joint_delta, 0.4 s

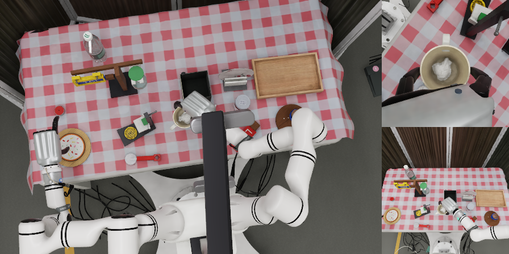R joints 59 -88 14 -109 -36 53 -46, 363 10 147, -10 34 -93, 79 59 13, 80, tips 3 53 131, 4 149 138, -8 89 82, -26 88 79, -46 93 78. L joints -7 -68 -3 -88 82 87 5, 353 436 215, 53 -25 -81, 85 9 52, 103, tips -4 36 131, -5 155 139, 9 85 83, 27 86 78, 45 93 75. Camera 37 37 1814, 17 -2 -99, -14 -99 0

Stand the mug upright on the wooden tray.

R502502502498497504499454t500499500i500500500
